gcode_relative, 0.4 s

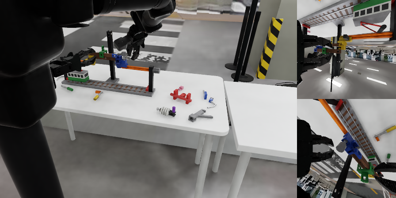R 686 -137 171, 52 37 -77, 39 69 61, 15. L 561 29 206, 95 -32 0, 1 1 100, 18. Camera -420 -484 559, 84 19 -50, 22 -98 1

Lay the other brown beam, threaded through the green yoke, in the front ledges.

T1 G91 G1 X0.0 Y0.0 Z0.0 A0.0 B0.0 C0.0 S15.9
T2 G91 G1 X11.6 Y-1.9 Z-8.2 A0.6 B0.0 C-0.5 S0.0
